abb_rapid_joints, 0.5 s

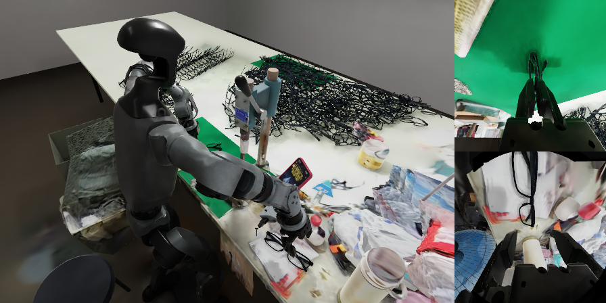R joints 74 -102 -48 -7 -7 2 37, 181 -401 78, 21 -29 -93, 97 18 17, 59. L joints -87 79 -99 -31 67 -44 -33, 190 144 25, 16 -11 -98, 62 79 1, 3. Camera -157 -570 665, 43 62 -65, 82 -57 0
T_ROB_R: MoveAbsJ [74.0,-102.4,-47.8,-6.8,-6.7,1.5,36.6], vmax, fine, tool0;
T_ROB_R: g_MoveTo 58.8;
T_ROB_L: MoveAbsJ [-87.3,79.2,-98.8,-31.4,67.0,-43.6,-33.5], vmax, fine, tool0;
T_ROB_L: g_MoveTo 3.2;

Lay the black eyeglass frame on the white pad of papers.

T_ROB_R: g_MoveTo 59.7;
T_ROB_L: MoveAbsJ [-91.1,80.6,-98.5,-32.5,63.6,-46.4,-34.3], vmax, fine, tool0;
T_ROB_L: g_MoveTo 0.0;
